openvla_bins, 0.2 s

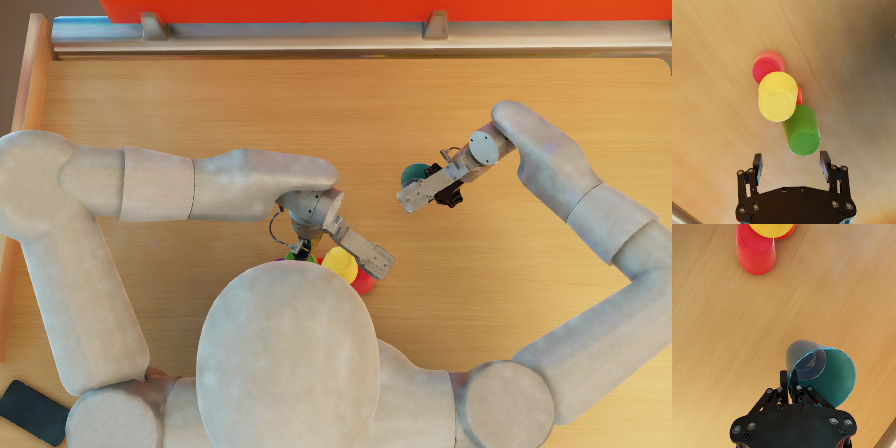R 187 -55 1144, -28 32 90, -57 -81 11, 3. L -41 39 1054, 0 30 95, -49 83 -26, 70. Camera 1257, 0 -29 -96

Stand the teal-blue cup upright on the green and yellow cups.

118 129 106 127 121 110 0 113 123 121 128 128 128 255
